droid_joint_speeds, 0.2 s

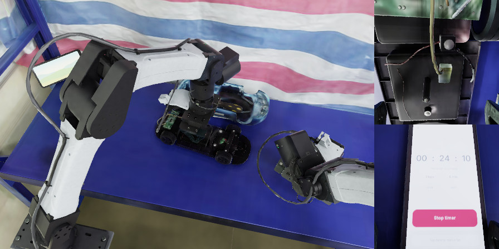R joints 35 86 31 -13 35 54, 280 -233 27, 58 -29 -76, -45 -89 0, 98. L joints -36 125 101 -64 0 -116, 347 61 51, 2 -2 -100, 99 -17 2, 87. Camera -121 9 698, 58 11 -81, 20 -98 1

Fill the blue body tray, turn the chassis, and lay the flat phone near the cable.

[-0.02, 0.01, -0.02, 0.05, -0.02, -0.03, 0.00, 0.01, 0.01, 0.00, 0.00, 0.02, 0.01, 0.11]
